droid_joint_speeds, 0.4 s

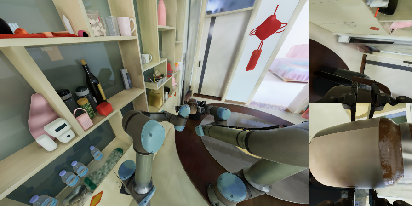R joints -69 -87 -133 13 88 99, 579 -237 333, 86 29 -42, 44 2 90, 22. L joints -122 -105 -108 2 109 74, 573 -112 333, 87 -15 -47, 48 0 88, 22. Camera -247 21 915, 82 18 -54, 16 -98 -8

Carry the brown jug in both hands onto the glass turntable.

[-0.13, -0.06, -0.05, 0.13, 0.10, -0.05, 0.75, -0.08, -0.11, 0.07, 0.04, 0.07, -0.04, 0.75]
